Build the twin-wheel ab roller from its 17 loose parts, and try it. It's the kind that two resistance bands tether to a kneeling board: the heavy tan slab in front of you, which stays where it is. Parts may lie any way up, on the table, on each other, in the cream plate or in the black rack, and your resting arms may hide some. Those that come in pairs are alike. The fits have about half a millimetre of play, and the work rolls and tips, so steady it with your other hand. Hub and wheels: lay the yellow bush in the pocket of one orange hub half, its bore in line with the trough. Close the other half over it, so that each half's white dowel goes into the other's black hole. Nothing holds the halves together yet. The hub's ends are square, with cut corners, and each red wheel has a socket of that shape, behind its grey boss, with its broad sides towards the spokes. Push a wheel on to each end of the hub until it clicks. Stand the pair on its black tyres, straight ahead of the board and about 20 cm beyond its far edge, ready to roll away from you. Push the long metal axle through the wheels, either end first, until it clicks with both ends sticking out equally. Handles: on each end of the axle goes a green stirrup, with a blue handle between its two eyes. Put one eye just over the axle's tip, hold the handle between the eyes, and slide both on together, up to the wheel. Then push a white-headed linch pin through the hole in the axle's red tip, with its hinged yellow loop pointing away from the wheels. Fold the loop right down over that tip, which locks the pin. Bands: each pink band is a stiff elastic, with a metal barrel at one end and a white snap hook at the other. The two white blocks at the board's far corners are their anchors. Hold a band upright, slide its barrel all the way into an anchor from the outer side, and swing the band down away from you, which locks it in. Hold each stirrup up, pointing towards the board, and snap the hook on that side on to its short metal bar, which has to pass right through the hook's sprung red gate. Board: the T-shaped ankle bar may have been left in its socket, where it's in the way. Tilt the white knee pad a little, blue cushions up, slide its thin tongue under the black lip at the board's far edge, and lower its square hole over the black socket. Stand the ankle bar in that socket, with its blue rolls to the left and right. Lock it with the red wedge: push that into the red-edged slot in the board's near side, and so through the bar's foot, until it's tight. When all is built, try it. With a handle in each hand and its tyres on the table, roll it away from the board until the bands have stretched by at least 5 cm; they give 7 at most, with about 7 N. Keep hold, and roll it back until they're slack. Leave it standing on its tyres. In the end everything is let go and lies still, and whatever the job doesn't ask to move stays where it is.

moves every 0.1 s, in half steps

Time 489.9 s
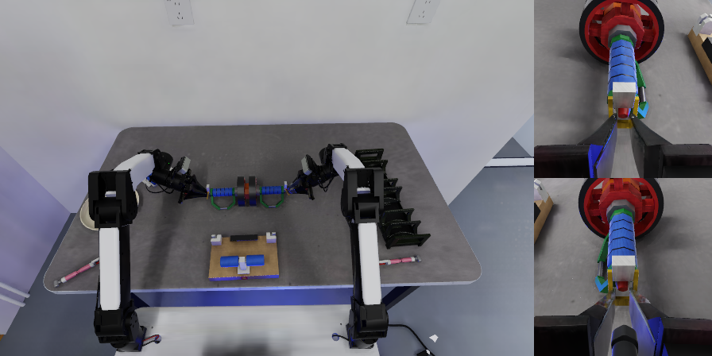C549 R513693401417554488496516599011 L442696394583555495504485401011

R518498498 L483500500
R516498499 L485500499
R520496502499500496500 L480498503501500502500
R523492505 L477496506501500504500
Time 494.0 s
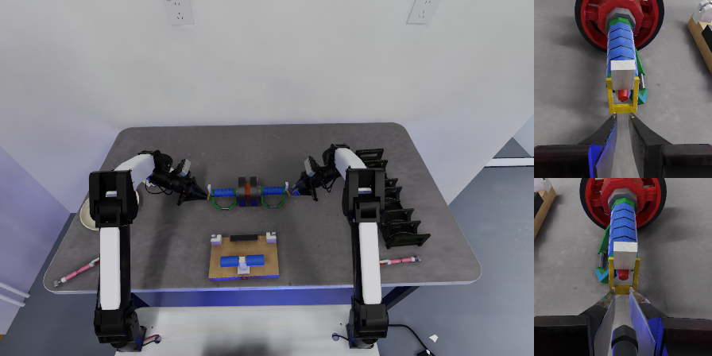C549 R517695400418556486495516599011 L440699393581558494503485401011

R493506498 L511494502
R492504501 L510490503
R492500501 L510488503
R492500501 L511490502
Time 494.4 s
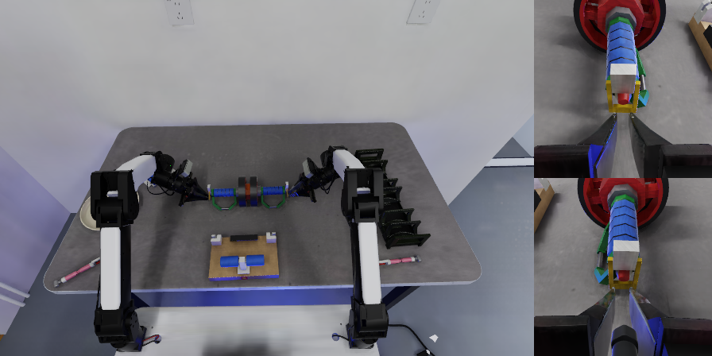C549 R515696400418556486495517598011 L442699393581558494503485401011

R490498501 L511490502
R490496501 L510488503
R489496499 L511488502
R492496501 L510488503
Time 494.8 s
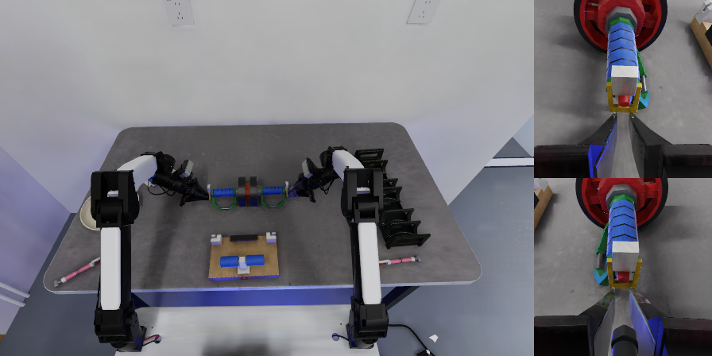C549 R515696400418556487496517598011 L442700393581558494504485401011

R492496501 L507486502
R492496501 L507486502
R491496499 L507488502
R491496499 L507488502
R492496501 L507488502
R491496499 L507488502
R491496499 L507486502
R493496498 L507488502
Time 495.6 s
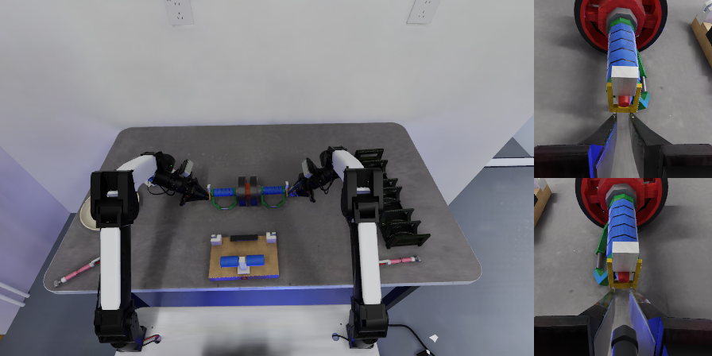C549 R515697400418556487496517599011 L442699394581558494504485401011

R493496498 L507490502
R491496499 L507490502
R491496499 L506490500
R491496499 L506490500
R493496498 L507492502
R491496499 L507492502
R493496498 L506490500
R493496498 L506490500
R493496498 L507492502
R493496498 L506492500
R506490498 L496484499
R519484500 L482478498
R544482487500498494500 L472462480499494498500
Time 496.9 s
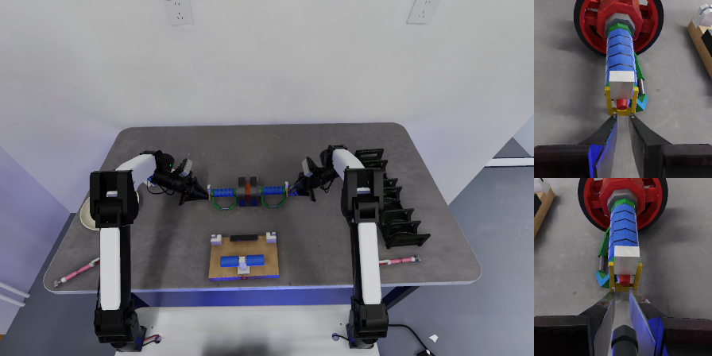C549 R515695400418556486495517598011 L442697392582557494504484401011

R567486475502498487500 L463450466498486501500
R559496480501500485500 L471464478499488503500
R556504472504498480500 L485468474499486504500
R559510456504496473500 L493466454494480508500
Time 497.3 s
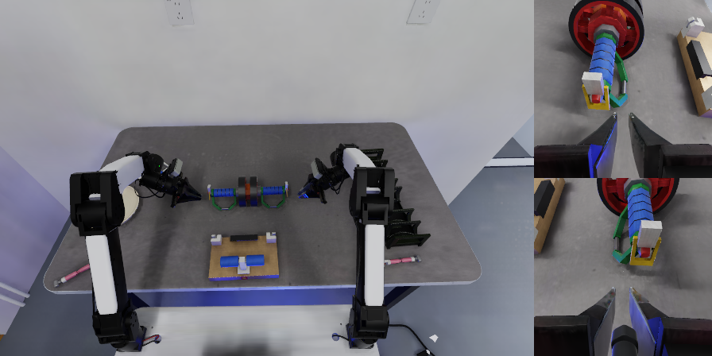C549 R525693394423562486495517598011 L438689385581558500512483402011

R565508456507496470500 L492454452496476508500
R573506460509496470528 L493456462497474510525
R574510456508496468528 L495464461495472510525
R569510455506496468516 L498464463495472510513
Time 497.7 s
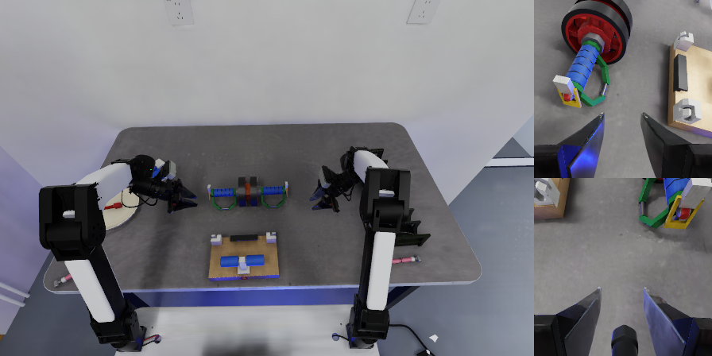C549 R535693385435575487496514599037 L438680376577563511528481406035

R572508456506496468500 L502464468495472510500
R573508454506496468500 L501468472495470510500
R571506454506496468500 L502470474495470510500
R571506454506496468500 L503472478495470510500
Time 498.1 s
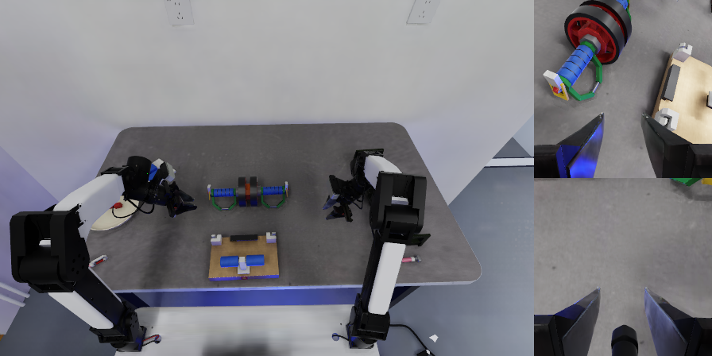C549 R545694377448584488496512599038 L440674369572567520543480412035

R573506454506496468500 L504472482495470510500
R573506454507496470500 L505474484497470510500
R573506454506496468500 L507478489497470510500
R572504452506494468500 L508480493495468510500
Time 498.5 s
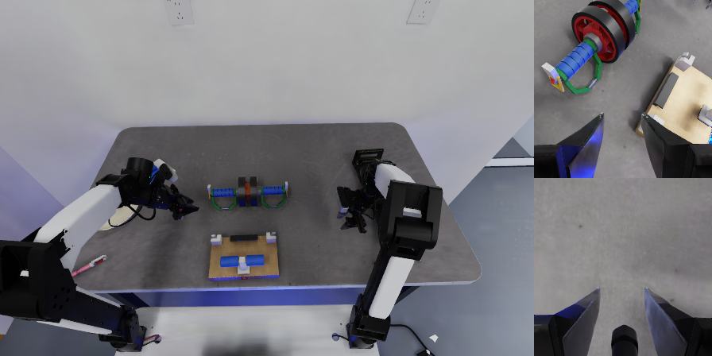C549 R557694366465593491495508600038 L443669364562572529559480422035

R571504454504494469500 L509480497497468510500
R573502454504496469500 L511482501497468510500
R574502451506496468500 L512486504497468510500
R572502452506496468500 L511488507497468510500
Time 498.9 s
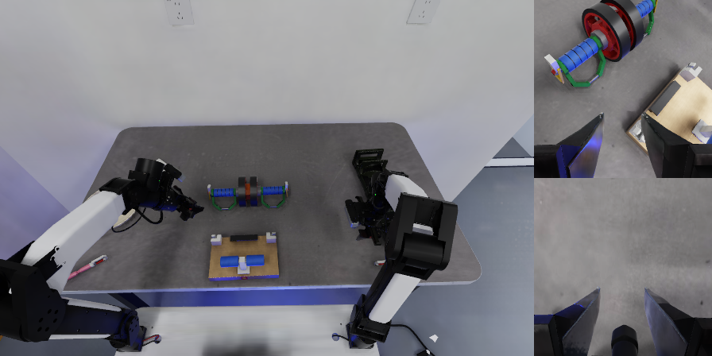C549 R568695357482598494493505600038 L447667362552578536573481434035

R571502454506496468500 L513488513499468509500
R572500452503496467500 L517486518501466508500
R572500452503496467500 L518484521501468508500
R572500452503496467500 L520488527501466508500
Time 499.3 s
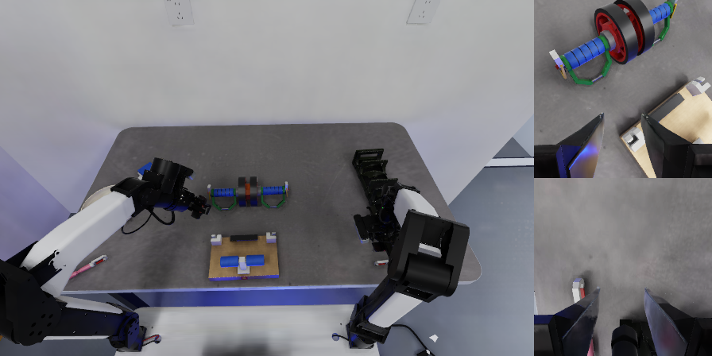C549 R578695349498600496492503600038 L451666363542581541583484446035

R574498451504494469500 L521496531499466509500
R569496455504494469500 L521498529499468509500
R562496460503496472500 L528502539499464509500
R558498461502496474500 L537506546498458511500
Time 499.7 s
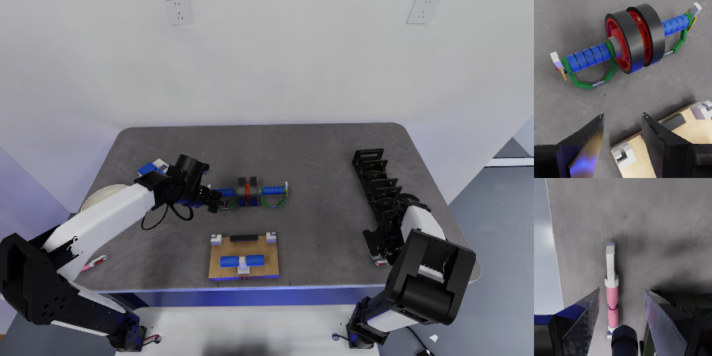C549 R590695340515599500490501599038 L459667368528585544593488464035

R540496476500498483500 L540514556498456511500
R524496490501500489500 L539516558498456511500
R513496495500500494500 L524510545501466508500
R513496494 L519510542503472508500
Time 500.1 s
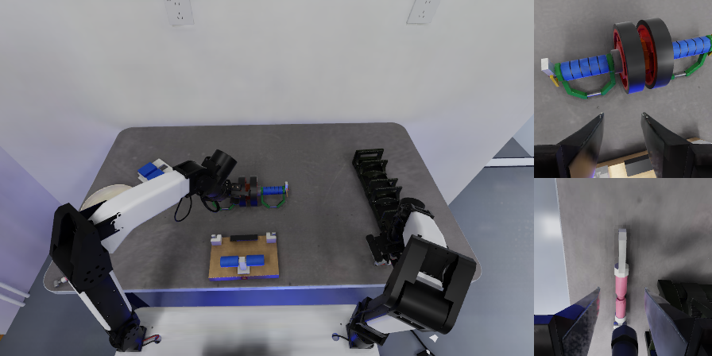C549 R592695338519598502488500599038 L468671376513588545599494485035

R513496494 L517508545503474508500
R511498494498502494500 L519512544503478508500
R511498494 L514510535500480506500
R513496494 L508504529502484506500
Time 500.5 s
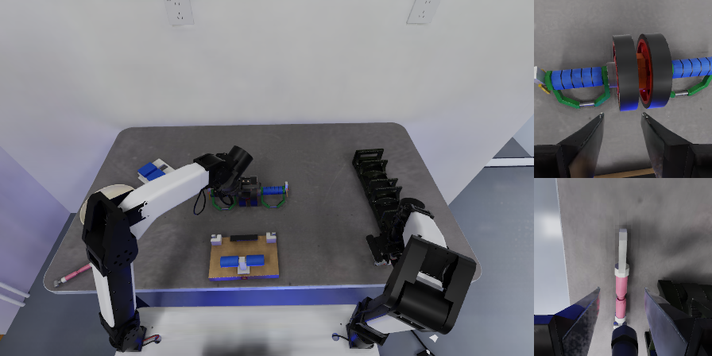C549 R592695338519598502488500599038 L473674382505589545600497496035

R513496494 L502504525504488505500
R511496494 L501504523504490505500
R511496494 L501502523504490505500
R513496494 L501502521504492505500
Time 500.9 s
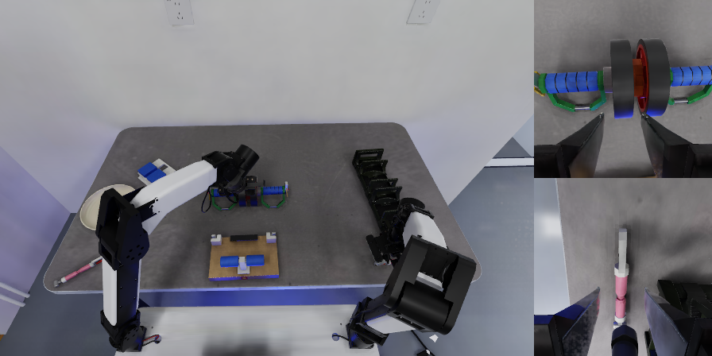C549 R592695338519598502488500599038 L475676385502590544600498500035

R513496494 L499502522504492505500
R513498494 L500502523504492505500
R513496494 L499502522504492505500
R513496494 L497500516506494504500
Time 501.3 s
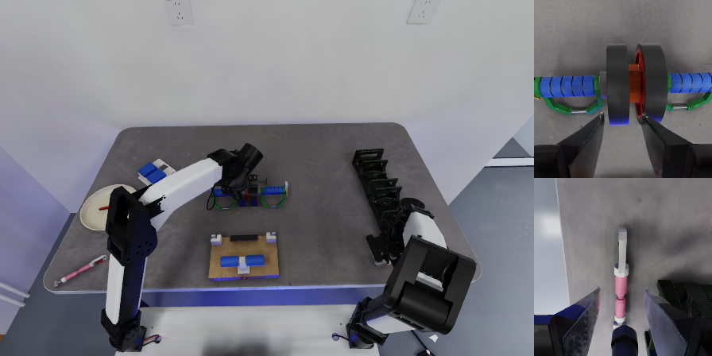C549 R592695338519598502488500599038 L477677387500590544600499502035

R513498494 L493496511506494504500
R511498494 L493496511505496502500
R513496494 L491496511505496502500
R513496494 L491496511505496502500
R511498494 L491496511505496502500
R513496494 L491496511505496502500
R513496494 L491496511505496502500
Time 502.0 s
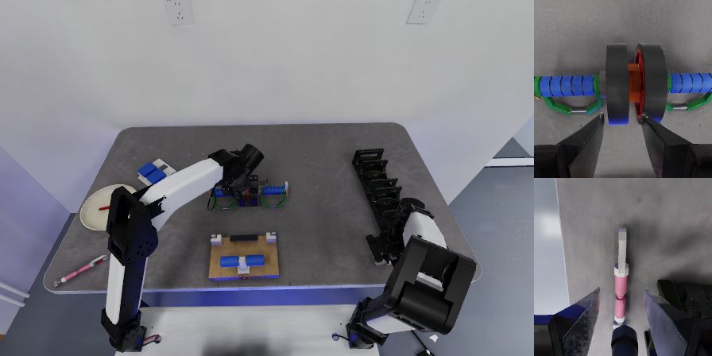C549 R592695338519598502488500599038 L477677387499590544600500503035

R511498494 L492496513505496502500
R511498494 L493496511
R513496494 L496498508
R513496494 L498498507
R513496494 L498498507
R513498494 L498498507
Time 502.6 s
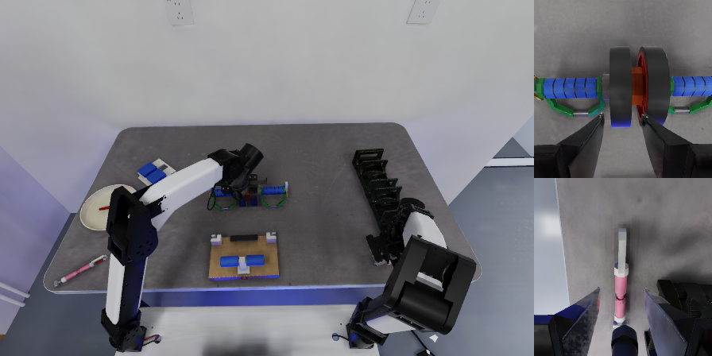C549 R592695338519598502488500599038 L476677387498589545600500504035

R513498494 L498498507
R507498496 L498498507
R507498496 L498498507
R507498496 L498498507
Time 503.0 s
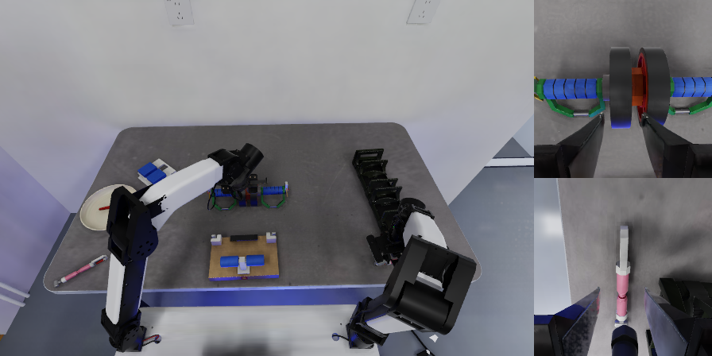C549 R593695338520598502488501599038 L476677388498589545600500504035

R508498497 L498498505
R508498497
R507498496
R507498496
R508498497
R508498497
R507498496
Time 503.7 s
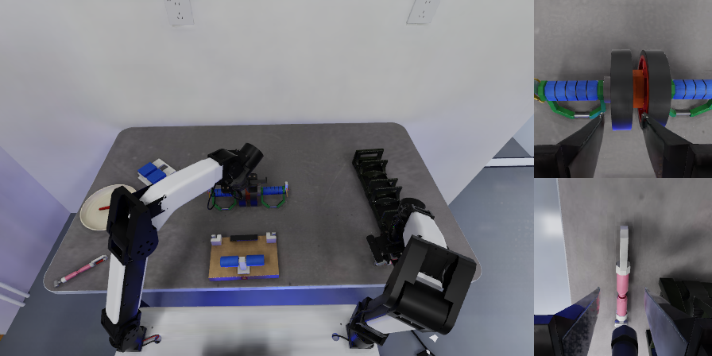C549 R593695338520598502488501599038 L476677388498589546600500504035

R509504497506502498487 L499508504
R512512498512502498487 L501518510
R511520502516500499493 L500526513
R510520505516498499500 L498530511
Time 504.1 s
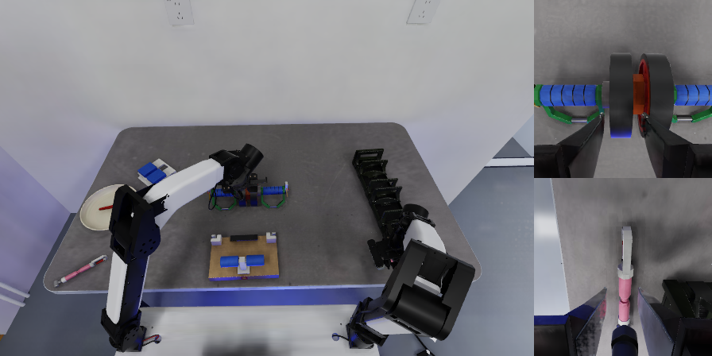C549 R593698337520598508489494599026 L476679390498589546600500505035

R510516505515498499500 L499526509
R508508506508500499500 L499516504
R508506506 L501514502
R510510503 L501514502
